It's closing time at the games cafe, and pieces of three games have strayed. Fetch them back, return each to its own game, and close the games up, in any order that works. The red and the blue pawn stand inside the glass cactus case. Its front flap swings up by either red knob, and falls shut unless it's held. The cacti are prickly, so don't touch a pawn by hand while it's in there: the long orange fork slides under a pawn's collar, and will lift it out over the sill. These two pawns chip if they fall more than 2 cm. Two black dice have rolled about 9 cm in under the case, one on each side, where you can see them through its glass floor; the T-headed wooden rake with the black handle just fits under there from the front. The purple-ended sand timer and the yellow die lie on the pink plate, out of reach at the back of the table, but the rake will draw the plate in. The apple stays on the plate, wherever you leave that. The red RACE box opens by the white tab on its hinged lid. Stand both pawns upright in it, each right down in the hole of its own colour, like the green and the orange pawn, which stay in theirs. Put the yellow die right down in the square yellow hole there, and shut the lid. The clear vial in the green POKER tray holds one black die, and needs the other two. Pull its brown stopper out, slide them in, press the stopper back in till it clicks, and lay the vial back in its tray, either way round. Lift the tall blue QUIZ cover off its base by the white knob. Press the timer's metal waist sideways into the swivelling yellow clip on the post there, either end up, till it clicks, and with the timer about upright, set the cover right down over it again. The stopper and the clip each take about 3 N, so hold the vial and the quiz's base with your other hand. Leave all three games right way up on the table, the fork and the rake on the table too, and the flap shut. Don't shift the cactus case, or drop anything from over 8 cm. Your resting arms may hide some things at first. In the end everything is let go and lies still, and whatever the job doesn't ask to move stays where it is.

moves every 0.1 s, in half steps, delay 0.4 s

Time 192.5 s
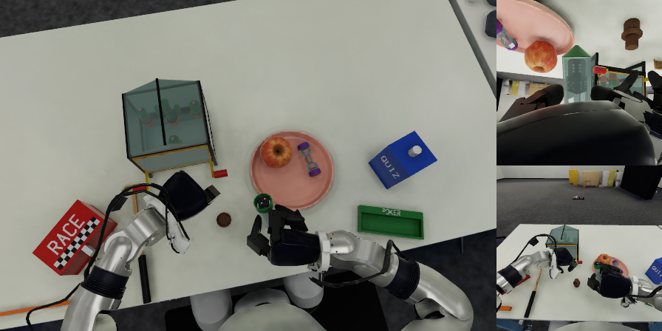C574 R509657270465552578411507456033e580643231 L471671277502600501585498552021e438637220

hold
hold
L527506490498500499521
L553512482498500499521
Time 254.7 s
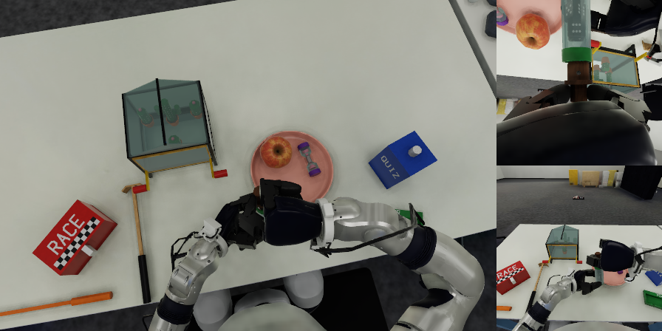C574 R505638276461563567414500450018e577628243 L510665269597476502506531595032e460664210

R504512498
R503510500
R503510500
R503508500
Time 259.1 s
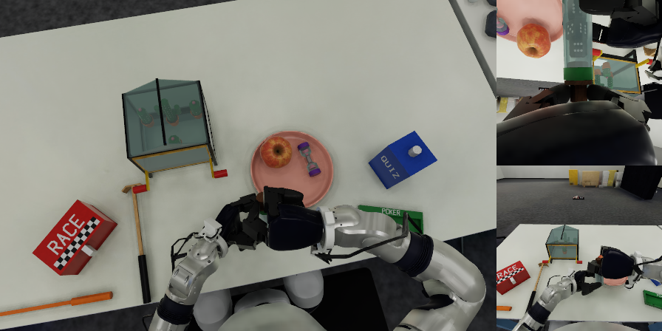C574 R506643274461562568413500450018e578631240 L510666269597476502505532595032e460664210

R500506497
R500506497
R500506497
R500506497
R501510496
R502512494
R502516494
R503520492
R503518492496496495490
R502516491496496495490
R503516492495498494490
R502516494495498494490
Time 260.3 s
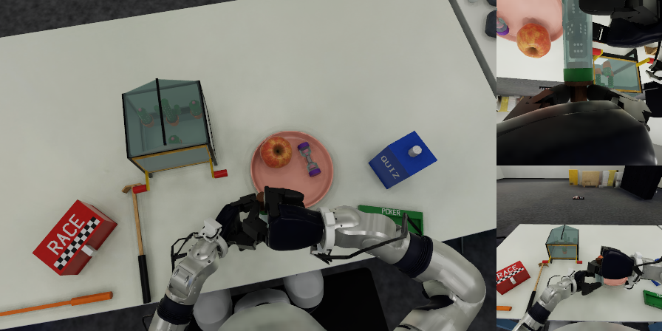C574 R506644274461561569413499451018e579631240 L510666269597476502505532595032e460664210

R502516494495498494490
R502516494496498495490
R502516494496498495490
R502516494496498495490
R502516494495498494490
R502516494495498494490
R502516494494498495490
R502516494495498494490
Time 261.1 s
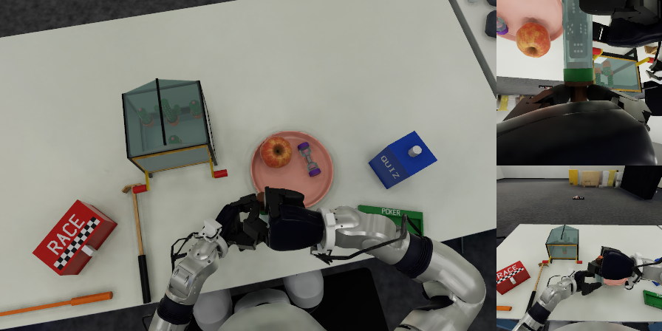C574 R506644274460560569413499451018e579632240 L510666269597476502506532594032e460664210

R502516494495498494490
R502516494495498494490
R502516494495498494490
R503518492495498494490
R504522491495498494490
R504526491495498494490
R506528489495498494490
R506526489495498494490
R503526490493498492490
R503526490492498491490
R503526490492498491490
R503526490492498491490
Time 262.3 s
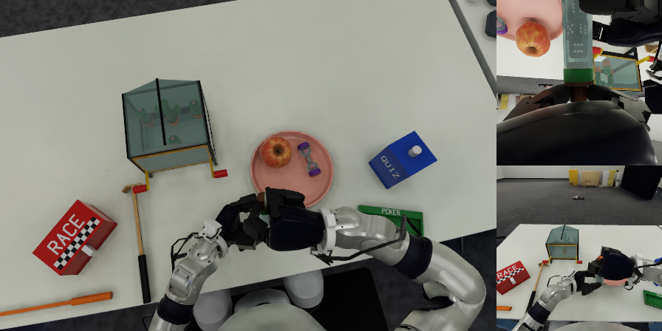C574 R507644274459559570413499451018e579632239 L510666269597477502505532594032e460664210

R503526490492498491490
R503526490492496491490
R503526490492496491490
R503526490492498491490
R503526490492498491490
R503526490493498492490
R503526490492498491490
R503526490492496491490
R503526490492496491490
R503526490492496491490
R501510496492498491536
R497496500492498491536
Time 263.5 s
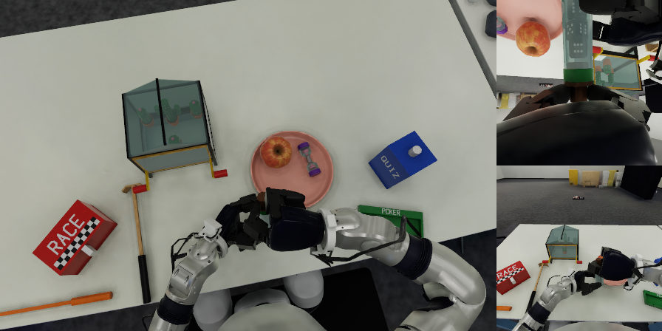C574 R507644274459558570413498451018e579632239 L510666269597477503505532594032e460664210

R497500500492498491527
R499504502494500495518 L504504495
R500506500496500499512 L505506494
R500504500497500500509 L505506494
R501514498502502501508 L505506494
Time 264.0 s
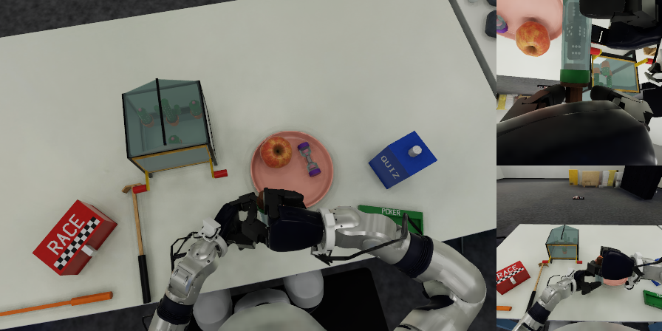C574 R506643274460561569414501449033e579631240 L510665269597476503504531595032e460664210

R504524495506504502507 L504506495
R506534492512506504506 L502502497
R505538486512506504505
R505534486509504502505 L499494502
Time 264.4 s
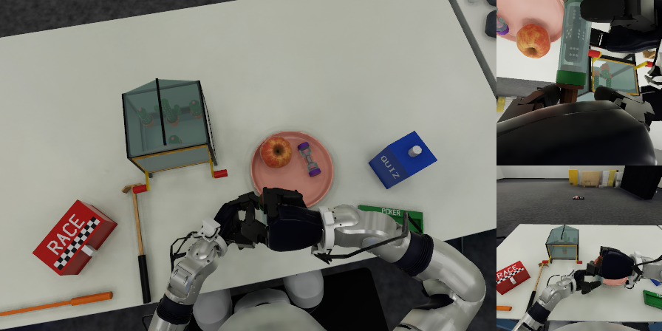C574 R506644274461562568414501449041e578631240 L510665269597476503504531595032e460664210

R502536484504500498505 L499492502
R501540481501500496500 L499490504
R501542481500498497500 L499490504
R500542480498498496500 L499490504
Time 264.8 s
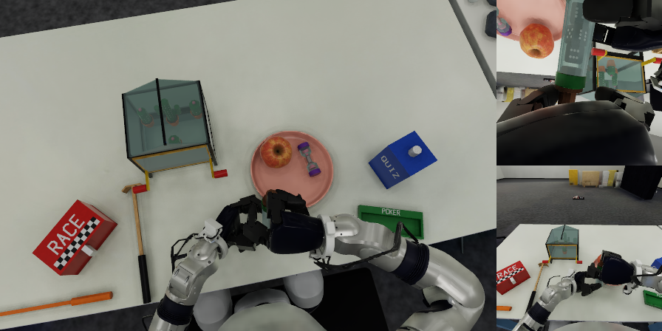C574 R508647274462554575411501454044e580635237 L510667268597478503505534594032e460664209

R498540479494496495500 L500490503
R498544476492496494500 L500490503
R499548474492494494500 L503490502
R499552472490494493500 L502490501
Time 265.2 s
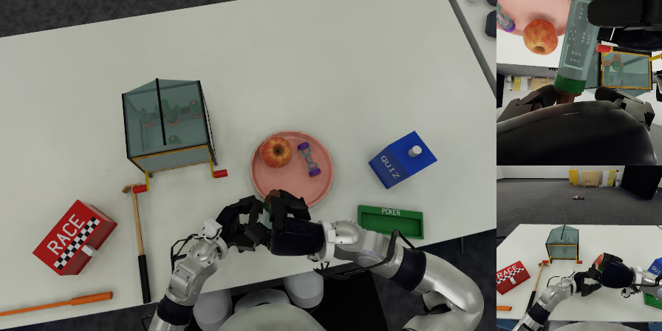C574 R509648274463547581410503457046e580637235 L510667268598478503505535594032e460664209

R496548472487492491500 L502492501
R493546472484492491500 L502492501
R493546472482490491500 L502492501
R493544472482490491500 L503492500
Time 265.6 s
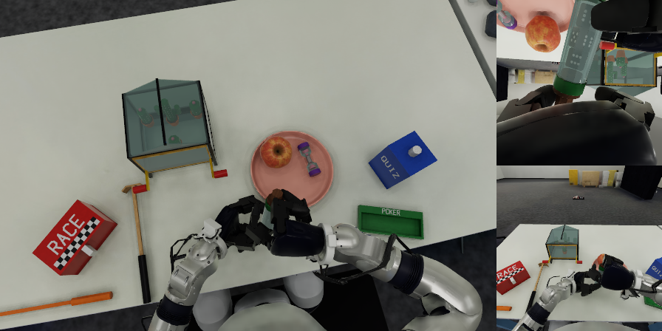C574 R509649275465541584408503460048e581639234 L510667268598478503504534594032e459664209

R494544471482490491500 L504494501
R494544471482490491500 L504494501
R494544471482490491500 L503494500
R494544471482490491500 L503494500
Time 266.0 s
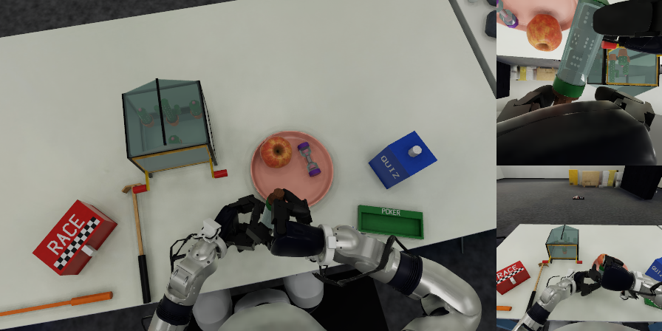C574 R509649275465540585408503461050e581639233 L509667268597478504504534594032e459664209

R494544471482490491500 L504494501
R494544471482490491500 L504494501
R494544471482490491500 L503494500
R494544471482490491500 L503494500
R494544471482490491500 L504494501
R500500500500500500500 L504494501
L503494500
R500508497 L504498498
R499518492492498497500 L505506494494504501490
R498520489492496497500 L505508494494504501490
R497520488491496496500 L505508494494504501490
R496520489492496497500 L504508495
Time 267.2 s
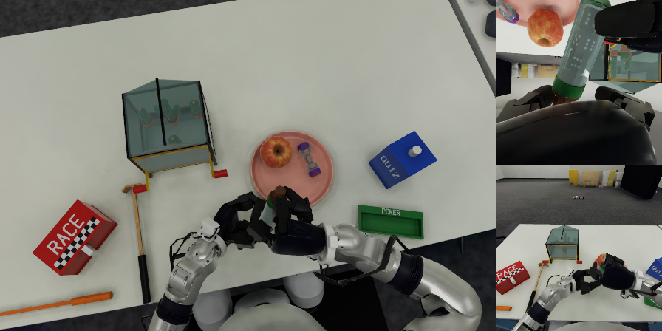C574 R510648276466537586408503462050e581639233 L509665269597476504504531595033e460664210

R496520489492496497500 L504508495
R496518489492496497500 L502506497
R496518489492496497500 L502504497
R496518489492496497500 L500504497
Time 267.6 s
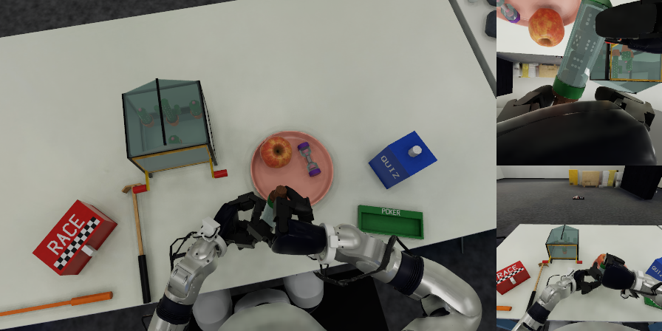C574 R510648276466537586407503463050e581639233 L509665269597476504504531595033e460664210

R494516488492494497500 L500504497
R494516488492494497500
R494516488492494497500
R496514489493496500500
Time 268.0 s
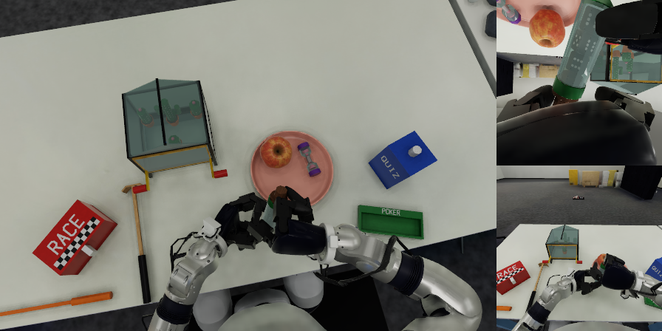C574 R510648276467538586407504463050e581639233 L510665269597476503505532595033e460664210

R496514489493496500500
R501512478484496511500
R508508466477498521500
R507518460471498529500 L496500505
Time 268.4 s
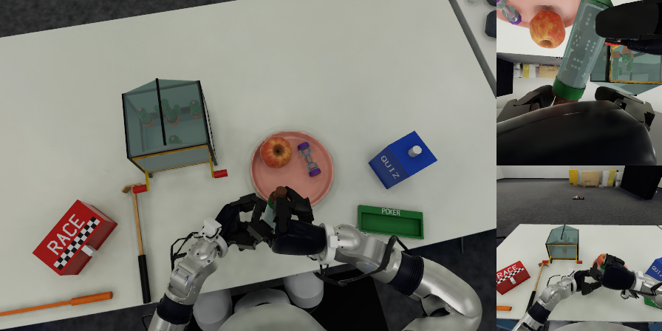C574 R510649276467538586407504463050e581639232 L510665269597476502506532594033e460664210

R500492473486502539500 L488536506488492513490
R497484488496502532500 L486542502485492514490
R495488496501502523500 L490526500491496508490
R494494501501502518500 L494516501495498506490
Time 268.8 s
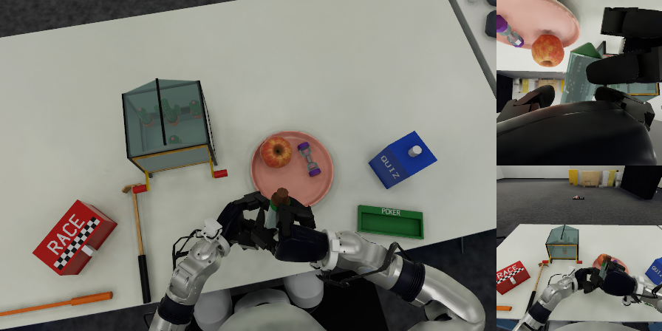C574 R512655271466548580407497462050e582640229 L512660268595470498510525596033e460664210

R493500500500502517500 L497508500
R494498501501500516500
R492494507503500512500
R492492511504500508500
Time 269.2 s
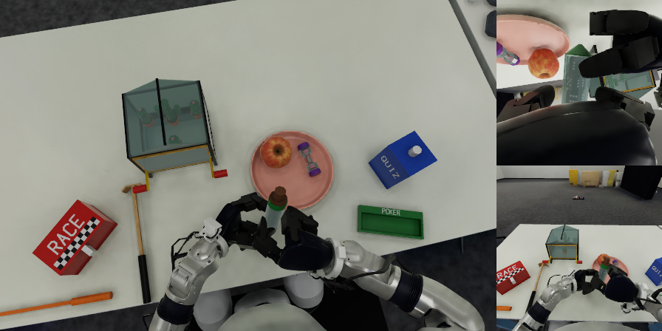C574 R512656268460549577408481465050e583643225 L510664269597475502506531595033e460664210

R488492513504500508500e491500518
R490488510505500506500
R492486507504500508500
R496484505504500508500
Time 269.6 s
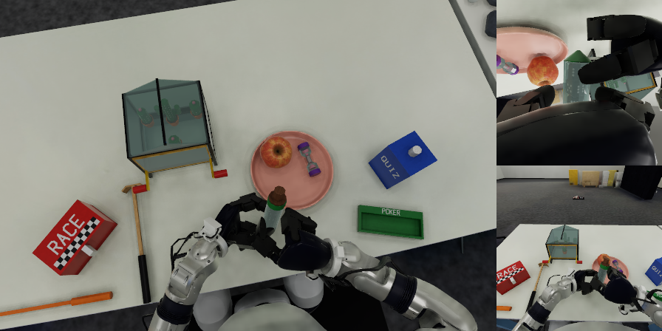C574 R512659268459550576409476466050e581646225 L510665269597476503505532595033e460664210

R496482505507500508500
R496480505507500508500
R496478505507500508500
R496484502505500506500
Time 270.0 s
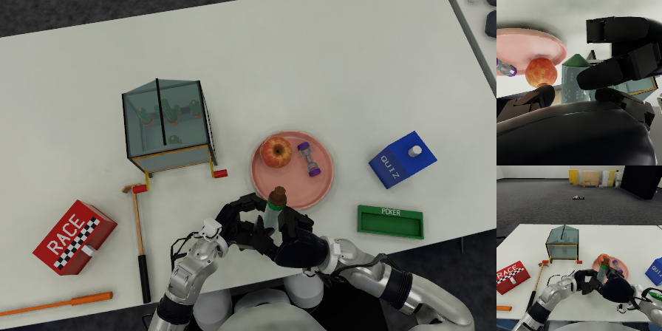C574 R511660269459550576409476466050e581646226 L510665269597476502505532595033e460664210

R497488500
R497492500
R498496499
hold
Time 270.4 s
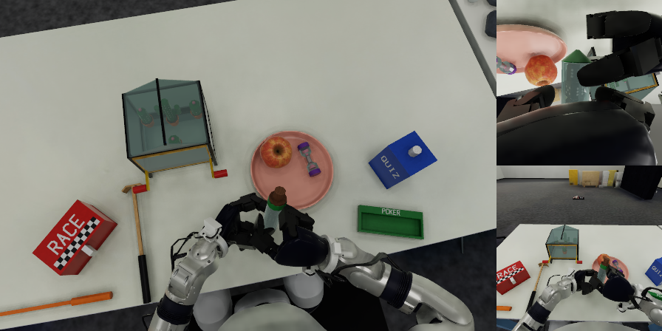C574 R511659270458548577409475466050e581646227 L510665269597476502506532595033e460664210

hold
hold
hold
R496500499500500500460
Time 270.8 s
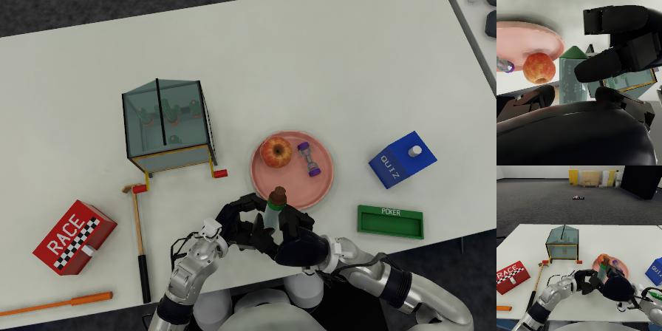C574 R510658270457547578410474466050e580646227 L510665269597476502506532595033e460664210

R492498497500500500460
R492498497498498499462
R492498494500496500471
R493498492499496502471
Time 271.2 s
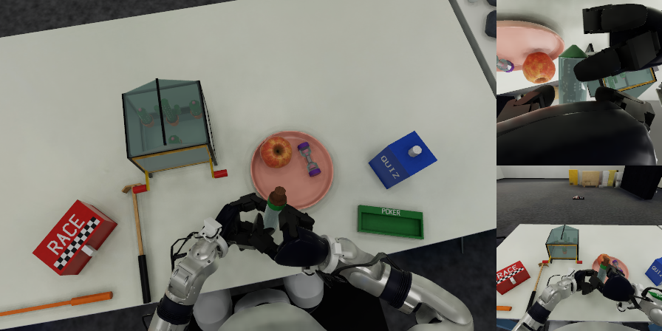C574 R510658270458546578410474466046e580646227 L510665269597476502506532595033e460664210

R493498492499496502471
R493498492
R493498492
R495498494
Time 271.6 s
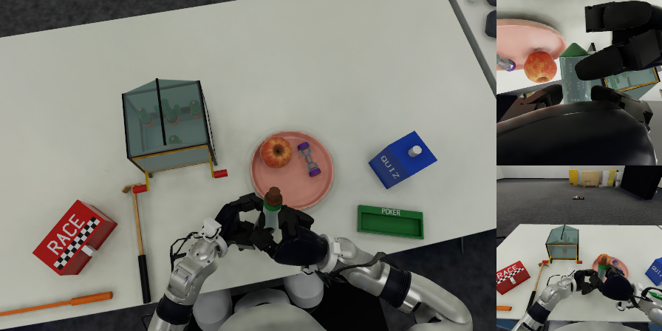C574 R510658271459547578409475467033e580646227 L510665269597477503505532595033e460664210

R495498494
R495500494
R495500494
R496498495
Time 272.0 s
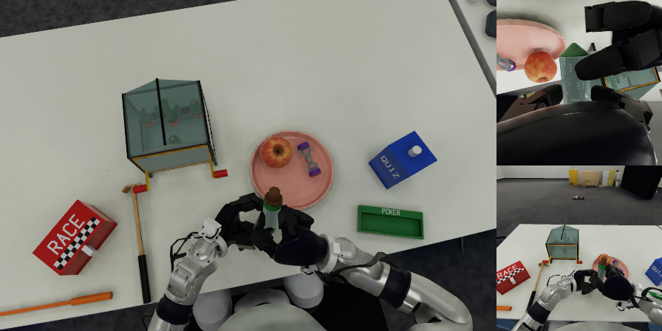C574 R510658271459547578409475468033e580646227 L510665269597476503505532595033e460664210

R496500495
R496500495
R496498495
R496500495
R496498495
R496498495
R496500495
R496500495
R496500495 L500500500501500498516
R496500495 L502500501500500497516
R496498495 L502500501501500498512
L498502503499498502507
R507502508 L466510502499498502506
R507502508 L437518501499498502505
R505502506 L446512502500498500505
R523506509490516503490 L446506500504502508500
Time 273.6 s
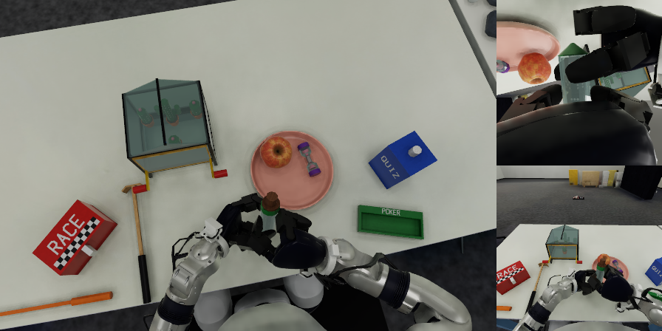C574 R509657269456547577410474464033e580646227 L511664268597475501507531595037e460664210

R538510513481526509490 L435502494508506516500
R546508512477534515490 L427496491513506529500
R546504509475534517490 L434486491518508536500
R547504510475534517490 L443480490522510538500
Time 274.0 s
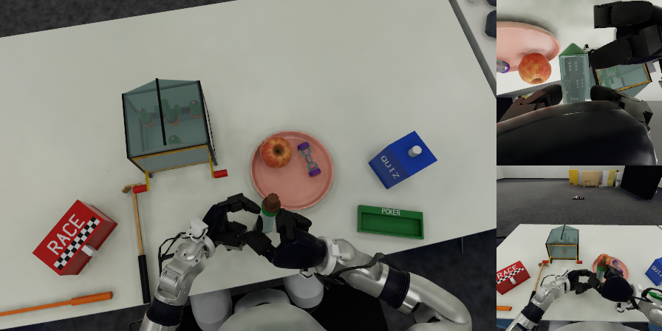C574 R510658269458548577409473467033e581646226 L502667268597478502506531595038e454662208

R547504510477534515490 L442482492520508540500
R547506510477534515490 L440482491520508540500
R547506507477534515490 L439480492522508541500
R547506507474534515490 L439478492522510541500
